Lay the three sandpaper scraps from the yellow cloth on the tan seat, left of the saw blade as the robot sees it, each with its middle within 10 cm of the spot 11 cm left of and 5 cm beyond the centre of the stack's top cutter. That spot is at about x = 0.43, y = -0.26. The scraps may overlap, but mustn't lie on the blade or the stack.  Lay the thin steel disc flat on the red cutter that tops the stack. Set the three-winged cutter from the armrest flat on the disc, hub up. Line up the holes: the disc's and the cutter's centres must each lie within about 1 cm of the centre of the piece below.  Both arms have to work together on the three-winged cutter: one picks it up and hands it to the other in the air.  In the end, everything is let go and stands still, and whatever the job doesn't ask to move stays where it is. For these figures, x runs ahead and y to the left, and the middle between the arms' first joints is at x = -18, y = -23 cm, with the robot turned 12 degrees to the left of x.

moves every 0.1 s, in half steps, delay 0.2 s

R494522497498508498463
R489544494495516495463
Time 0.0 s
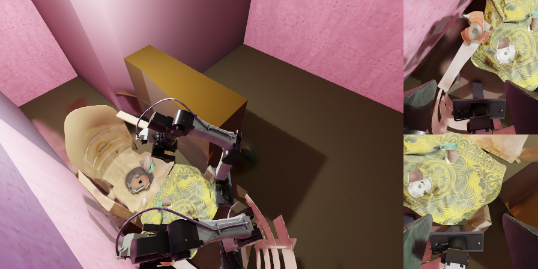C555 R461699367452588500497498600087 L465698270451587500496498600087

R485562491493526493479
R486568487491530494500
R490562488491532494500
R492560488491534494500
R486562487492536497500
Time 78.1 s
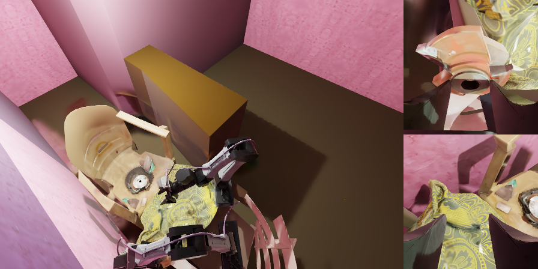C555 R448750331411529466465501594052 L452777274504598520516480597049

L504510503
L504510503
L504510503
L504510503
L504510503
L504510503
L504510503
L504510503
R500500500500500502535 L504496501500498502490
R500500500500500502535 L502482498499498508490
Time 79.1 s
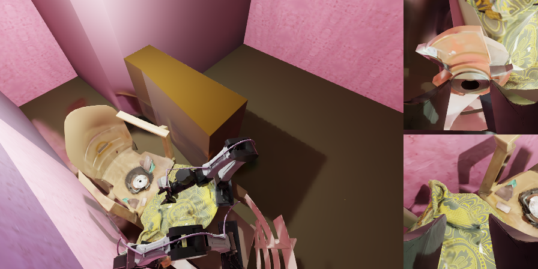C555 R448750331411529466465501594052 L452777274504598520516479597049

R502500488500500500520 L499456494497494516490
R504504476 L498428491496492524490
R507502461 L486412512492482521490
R506502454 L472396531486470520490
R502504468498506500500 L466402532488470520490
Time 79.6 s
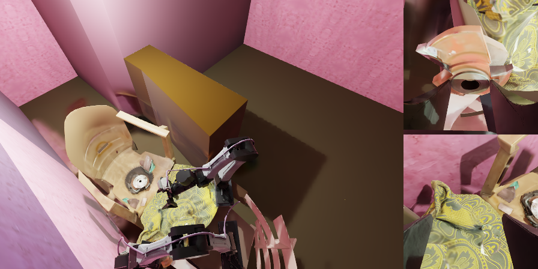C555 R449749328411529464463500593086 L452776274502598519516481597049

R501506472498508498500 L453406546487464518490
R502506468498508498500 L444410553485458516490
R502504468498508498500 L447416547485460514490
R501504470498508498500 L446426553488458512490
R501502470498508500500 L454438549487456506490
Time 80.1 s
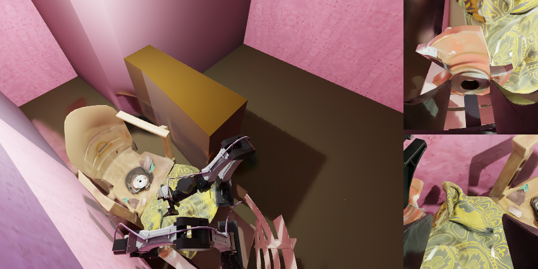C555 R451749318412529463461499592086 L448767286499599511501489599049

R501504470498508500500 L457448545487458504490
R499504482498508500500 L464454528491466506490
R499504486498508498500 L465452522492470509490
R499504486498508500500 L468448517490472510490
R499504482 L468448519490476510490
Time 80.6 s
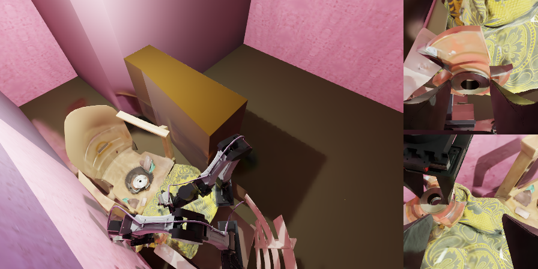C555 R452749313411529464462499593086 L444764295503600506485495599049

R501508486 L470450521494478511490
R500504490 L472452517496480511490
R500504490 L475452512496482511490
R500504490 L476452510494484511490
R500504488 L476452510494484511490
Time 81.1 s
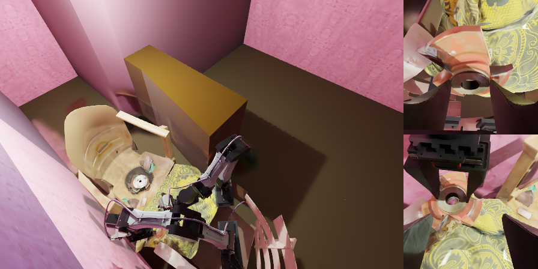C555 R452749310411528465463499593086 L441763300505600502475499597049

R500504488 L476452510496486511490
R499504492 L479454504496488511490
R499506496 L482454501497490514490
R499506496 L484454497497492514490
R499506496 L485454495497494514490
